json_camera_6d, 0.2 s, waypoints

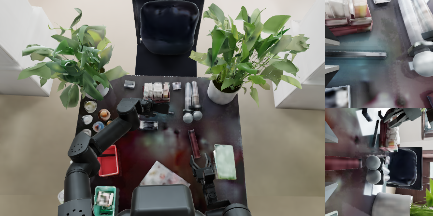R 180 242 1259, -18 -75 64, 98 -18 6, 60. L -44 11 1351, 30 12 95, -14 99 -8, 32. Camera 1328, -1 -37 -93
{"right": {"position": [0.180, 0.242, 1.259], "rotation": [-0.067, -0.636, -0.768, 0.982, -0.178, 0.061], "gripper": 0.060}, "left": {"position": [-0.044, 0.011, 1.351], "rotation": [0.942, 0.108, -0.316, -0.139, 0.987, -0.077], "gripper": 0.032}}

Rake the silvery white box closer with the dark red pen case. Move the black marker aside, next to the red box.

{"right": {"position": [0.180, 0.242, 1.268], "rotation": [-0.067, -0.638, -0.767, 0.982, -0.177, 0.061], "gripper": 0.060}, "left": {"position": [-0.041, 0.011, 1.361], "rotation": [0.943, 0.108, -0.316, -0.139, 0.987, -0.077], "gripper": 0.031}}
